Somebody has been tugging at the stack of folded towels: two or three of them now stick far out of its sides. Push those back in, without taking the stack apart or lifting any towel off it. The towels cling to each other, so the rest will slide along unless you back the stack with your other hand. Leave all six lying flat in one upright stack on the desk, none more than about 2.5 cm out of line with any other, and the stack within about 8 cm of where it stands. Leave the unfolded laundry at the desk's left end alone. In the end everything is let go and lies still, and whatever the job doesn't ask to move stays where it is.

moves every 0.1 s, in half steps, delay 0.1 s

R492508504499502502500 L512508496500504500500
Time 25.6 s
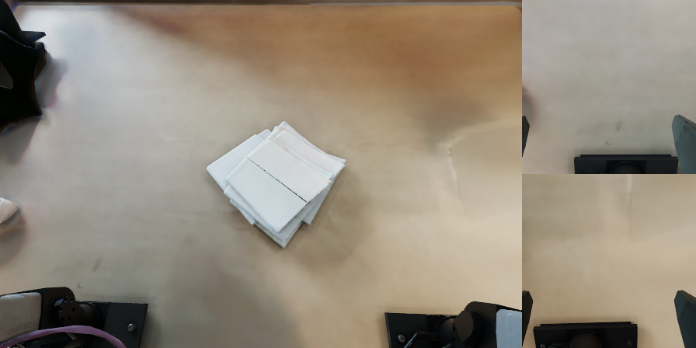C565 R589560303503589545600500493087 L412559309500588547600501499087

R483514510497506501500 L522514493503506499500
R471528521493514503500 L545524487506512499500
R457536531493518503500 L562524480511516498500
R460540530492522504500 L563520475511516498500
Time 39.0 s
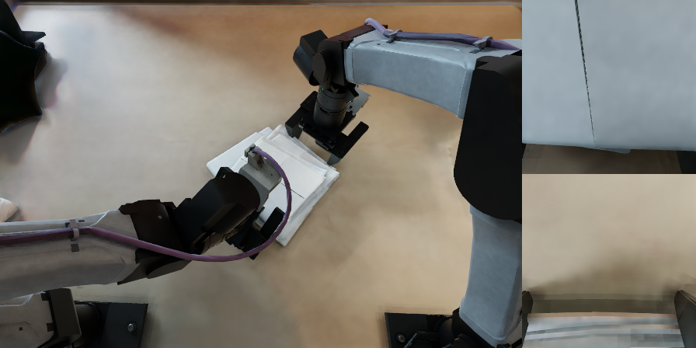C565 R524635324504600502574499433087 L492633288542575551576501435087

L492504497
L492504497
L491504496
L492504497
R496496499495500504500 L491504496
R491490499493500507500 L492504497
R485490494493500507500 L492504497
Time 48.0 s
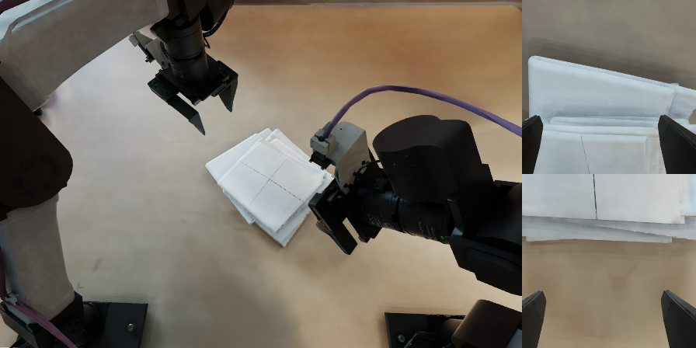C565 R524607283449575542565502576070 L473609329492600502565504576070

R504500505 L499492504
R505500503 L499494502
R503500502
hold
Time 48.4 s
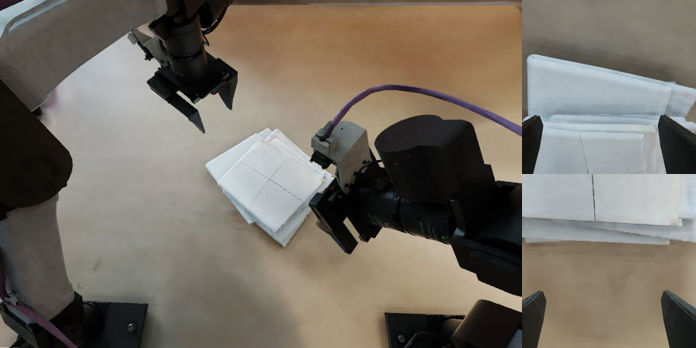C565 R525607284449575543565501576070 L473608329492600503565503576070

hold
hold
R498516503500504500500 L501512503499502497500
R493532503500506500500 L502528504496504495500
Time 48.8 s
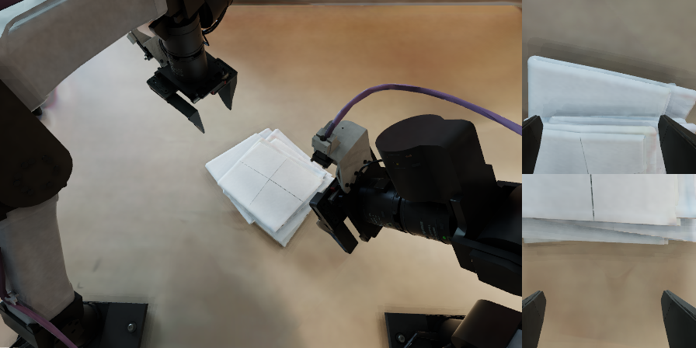C565 R525607284449574543565501576070 L473608330491600503565504576070

R490560500497508498500 L502554504491508492500
R488582499493510495500 L503578499486512488500
R490578493492510494500 L505580493482512490500
R491580492492508494500 L505590486481512492500
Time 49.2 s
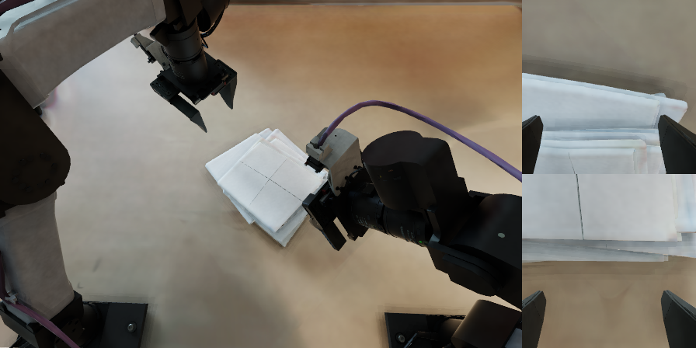C565 R523615286450573547568500573070 L473613333495600504566500575070

R489580495494506498500 L506598487483512493500
R494570491492504497500 L505582486485510494500
R501564484492504494500 L502574482487508498500
R496552488495502497500 L501568484489506498500
